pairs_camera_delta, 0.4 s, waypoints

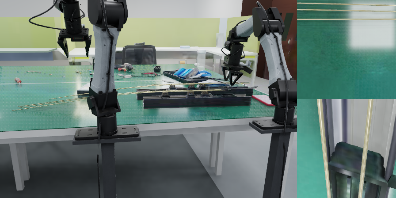R 426 -98 1313, -9 91 41, 12 42 -90, 74. L -276 -176 966, -4 82 57, 99 -4 13, 72. Camera 344, 0 -96 -27

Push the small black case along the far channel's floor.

R: position x=+45 y=-58 z=-109 rotation rx=+0.7 ry=-20.5 rz=-17.8 grip=+1 | L: position x=+0 y=+0 z=+0 rotation rx=+0.1 ry=+0.1 rz=+0.1 grip=-1
